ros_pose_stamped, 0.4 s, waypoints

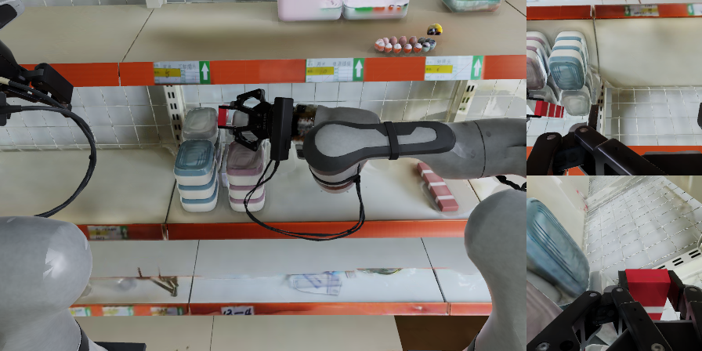R 516 121 205, 27 96 -8, 50 -7 86, 39. L 250 352 388, 49 -1 -87, -1 100 -2, 87. Camera -242 -8 706, 74 4 -67, 4 -100 -2
right_pose: {position: {x: 0.5162, y: 0.1209, z: 0.2045}, orientation: {x: -0.286, y: -0.675, z: -0.675, w: 0.084}}
right_gripper: {position: 0.0391}
left_pose: {position: {x: 0.2500, y: 0.3524, z: 0.3876}, orientation: {x: -0.007, y: 0.968, z: -0.006, w: 0.251}}
left_gripper: {position: 0.0875}

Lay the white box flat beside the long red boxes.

right_pose: {position: {x: 0.5650, y: 0.1201, z: 0.1749}, orientation: {x: -0.409, y: -0.653, z: -0.588, w: 0.245}}
right_gripper: {position: 0.0003}
left_pose: {position: {x: 0.2659, y: 0.2667, z: 0.3323}, orientation: {x: -0.026, y: 0.969, z: 0.009, w: 0.247}}
